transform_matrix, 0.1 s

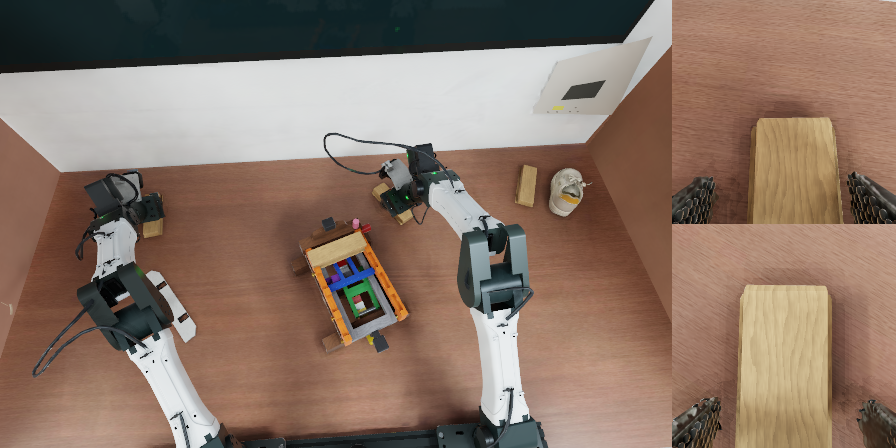R 588 -150 25, 43 25 -87, 51 -86 0, 64. L 618 531 30, 70 11 -70, 15 -99 -1, 63. Camera 57 43 865, 48 -3 -88, -7 -100 -1
right matrix: 0.742 0.514 0.431 0.588 0.447 -0.858 0.254 -0.150 0.500 0.004 -0.866 0.025; gripper: 0.064
left matrix: 0.693 0.153 0.705 0.618 0.103 -0.988 0.113 0.531 0.714 -0.006 -0.701 0.030; gripper: 0.063

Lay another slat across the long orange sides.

right matrix: 0.743 0.513 0.429 0.588 0.445 -0.858 0.255 -0.148 0.499 0.001 -0.866 0.024
left matrix: 0.700 0.149 0.699 0.619 0.103 -0.989 0.107 0.527 0.707 -0.003 -0.707 0.024; gripper: 0.064
